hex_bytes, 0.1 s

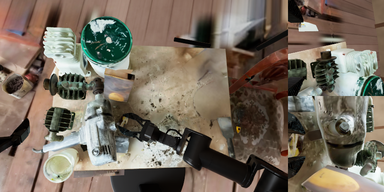R 4 841 26, -82 46 35, 39 0 92, 46. L -337 604 37, 13 74 65, 98 0 -20, 105. Camera 859, 11 98 17, 99 -12 0

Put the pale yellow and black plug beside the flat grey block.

7F8801807800800800F39800800800800800800000
